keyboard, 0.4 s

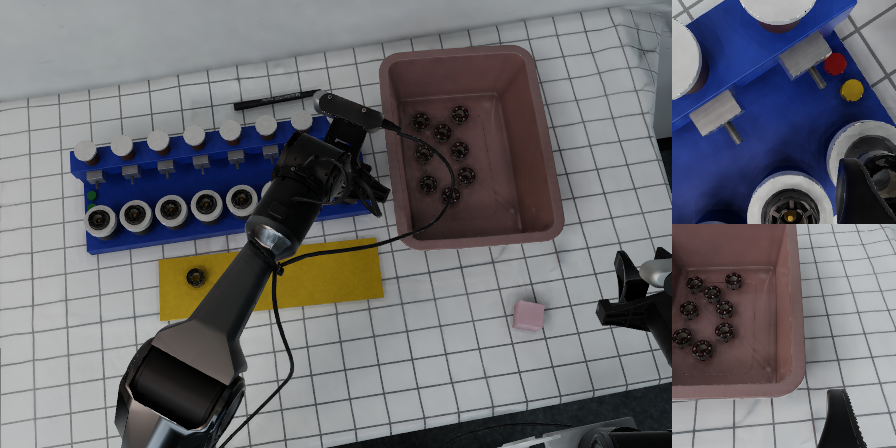R 339 719 184, -6 56 83, 100 -1 8, 37. L 11 853 339, 16 93 33, 91 0 -42, 24. Camera 953, 0 95 30, 100 0 0

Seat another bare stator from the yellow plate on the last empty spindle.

L> f3 x10
